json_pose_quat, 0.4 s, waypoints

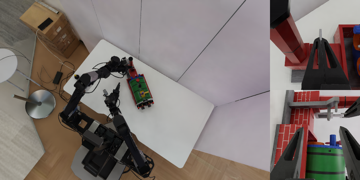R 408 146 107, 95 28 -13, 14 -4 99, 47. L 573 134 162, 67 -54 -51, -62 -78 0, 3. Camera 165 -159 1323, 22 14 -97, 53 -85 0
{"right": {"position": [0.408, 0.146, 0.107], "rotation": [0.376, 0.473, 0.583, 0.542], "gripper": 0.047}, "left": {"position": [0.573, 0.134, 0.162], "rotation": [0.164, 0.820, -0.287, 0.468], "gripper": 0.003}}

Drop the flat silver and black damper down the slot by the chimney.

{"right": {"gripper": 0.048}, "left": {"position": [0.575, 0.134, 0.155], "rotation": [0.164, 0.818, -0.287, 0.470], "gripper": 0.000}}
